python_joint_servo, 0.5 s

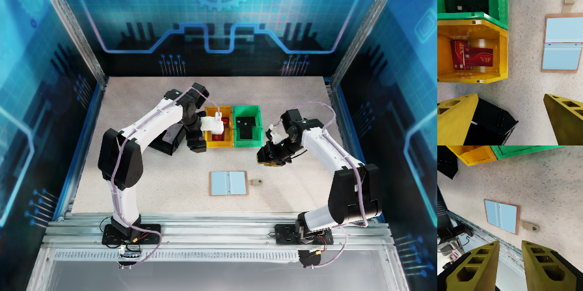R joints 12 84 59 -60 -33 9, 235 -163 119, -4 55 -83, 6 -83 -55, 29. L joints -32 110 96 -64 12 55, 331 58 135, 6 -28 -96, -100 -4 -5, 91. Camera -172 2 942, 50 0 -87, 0 -100 1
right.servo_j([0.206, 1.469, 1.023, -1.042, -0.581, 0.164])
right.gripper.move(0.029)
left.servo_j([-0.556, 1.919, 1.676, -1.122, 0.215, 0.954])
left.gripper.move(0.091)

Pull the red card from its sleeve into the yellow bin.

right.gripper.move(0.030)
left.servo_j([-0.500, 1.685, 1.457, -1.092, 0.375, 0.962])
